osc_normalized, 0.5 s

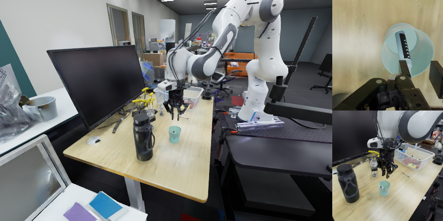R 500 280 154, -2 3 -100, -99 13 3, 27. Camera 452 903 531, 14 -87 -47, -99 -16 0

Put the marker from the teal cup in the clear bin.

[-0.003, 0.029, -0.088, -0.004, -0.006, 0.029, 0.39]
